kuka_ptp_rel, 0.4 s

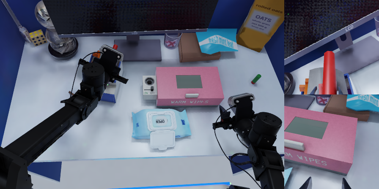R joints -11 46 29 -10 -20 -10, 307 -310 157, 87 15 -47, 17 -99 -1, 35. L joints -26 98 69 13 -14 16, 488 94 215, 93 -23 -30, -32 -89 -33, 23. Camera 7 20 851, 46 -5 -89, -6 -100 2

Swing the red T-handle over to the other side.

L: PTP_REL {A1 5.55, A2 -1.94, A3 -0.93, A4 -0.46, A5 5.16, A6 -14.58}
L: GRIP(21.6)
